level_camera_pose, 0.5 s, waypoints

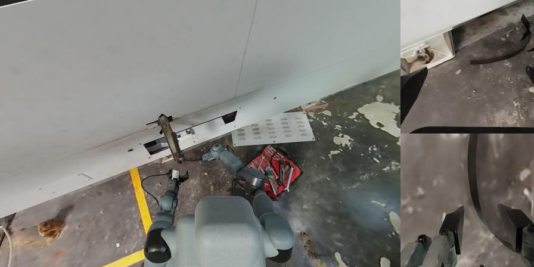R 50 1538 572, -17 95 26, -38 -31 87, 40. L -155 1337 402, 11 59 80, 99 -1 -13, 101. Camera 1563, -1 89 45, 100 1 0
R512884393483595526462469587040 L461834351511559580599499487101

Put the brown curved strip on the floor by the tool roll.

R513885393484595527462469587040
